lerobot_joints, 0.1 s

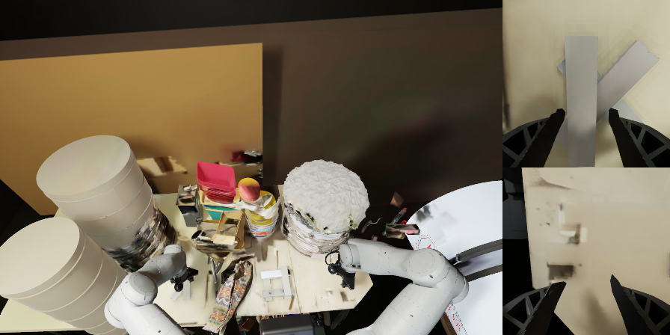R joints 44 -43 -85 -108 44 16 35, 340 -330 99, 0 0 -100, 100 -1 0, 50. L joints 158 44 -109 -83 40 -39 -12, 414 381 59, 3 2 -100, -4 100 2, 47. Camera -63 68 1275, 70 -4 -71, -9 -100 -3
{"right_j1.pos": 44.1, "right_j2.pos": -43.3, "right_j3.pos": -85.2, "right_j4.pos": -107.6, "right_j5.pos": 44.3, "right_j6.pos": 15.9, "right_j7.pos": 35.4, "right_grip.pos": 61, "left_j1.pos": 157.8, "left_j2.pos": 43.7, "left_j3.pos": -108.7, "left_j4.pos": -82.8, "left_j5.pos": 39.9, "left_j6.pos": -38.6, "left_j7.pos": -12.1, "left_grip.pos": 58}

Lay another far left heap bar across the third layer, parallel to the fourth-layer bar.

{"right_j1.pos": 44.1, "right_j2.pos": -43.3, "right_j3.pos": -85.2, "right_j4.pos": -107.6, "right_j5.pos": 44.3, "right_j6.pos": 15.9, "right_j7.pos": 35.4, "right_grip.pos": 61, "left_j1.pos": 160.6, "left_j2.pos": 44.7, "left_j3.pos": -109.3, "left_j4.pos": -81.3, "left_j5.pos": 40.3, "left_j6.pos": -37.6, "left_j7.pos": -11.3, "left_grip.pos": 59}
